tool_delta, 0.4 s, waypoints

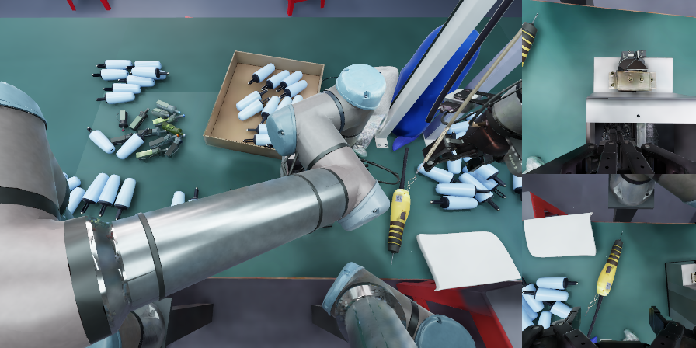R 392 496 250, -1 100 0, -100 -1 1, 87. L 157 619 302, 0 100 0, -100 0 -9, 2. Camera 757, -1 90 43, 100 1 0

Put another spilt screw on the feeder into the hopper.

R500500500500500500499 L500499490500500500515
